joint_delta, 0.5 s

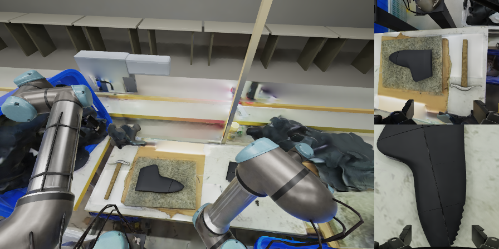R joints 36 -71 112 -125 -82 48, 433 -536 51, 4 17 -98, 98 -22 1, 87. L joints 108 -93 86 -77 -108 19, 400 417 391, 0 -33 -95, 0 95 -33, 87. Camera -47 -42 986, 68 3 -73, 6 -100 2

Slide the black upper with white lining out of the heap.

R502518516467501503501 L500500500500500500501
